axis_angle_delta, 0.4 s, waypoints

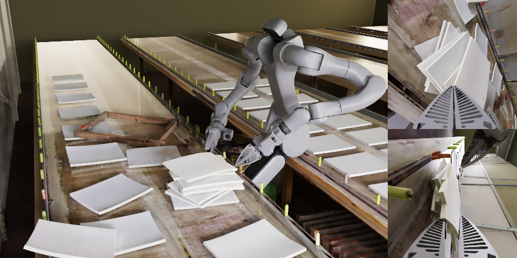R 328 5 98, 53 83 -15, 8 13 99, 31. L 267 214 116, 67 -31 -67, 48 -51 71, 0. Camera 998 1694 875, -32 -88 -34, -94 34 0

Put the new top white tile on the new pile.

right position: 0.0 0.0 0.1; gripper: 0.0
left position: 0.0 0.0 0.1; rotation: -0.25 -0.94 -0.22 0.1
